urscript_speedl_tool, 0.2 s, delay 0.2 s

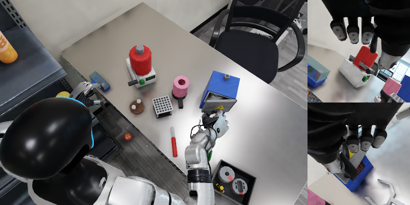R 203 673 294, -30 49 81, -94 -1 -35, 16, tips 14 -88 135, 13 -118 133, 15 -88 86, 26 -92 78, 38 -100 70. L -194 642 354, 85 52 9, 14 -38 91, 31, tips 5 82 131, 5 130 131, 11 95 81, 26 99 78, 41 102 69. Camera 781, 0 89 45, 100 0 0

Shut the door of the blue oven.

speedl(in_tool([-0.016, 0.001, 0.028, 0.10, 0.01, 0.08]), a=5) # right
rq_move(231) # right
set_thumb([0.000, 0.000, 0.000]) # right
set_index([0.000, 0.000, 0.000]) # right
set_middle([0.000, 0.000, 0.000]) # right
set_ring([0.000, 0.000, 0.000]) # right
set_little([0.000, 0.000, 0.000]) # right
speedl(in_tool([0.000, 0.000, 0.000, 0.00, 0.00, 0.00]), a=5) # left
rq_move(162) # left
set_thumb([0.000, 0.000, 0.000]) # left
set_index([0.000, 0.000, 0.000]) # left
set_middle([0.000, 0.000, 0.000]) # left
set_ring([0.000, 0.000, 0.000]) # left
set_little([0.000, 0.000, 0.000]) # left
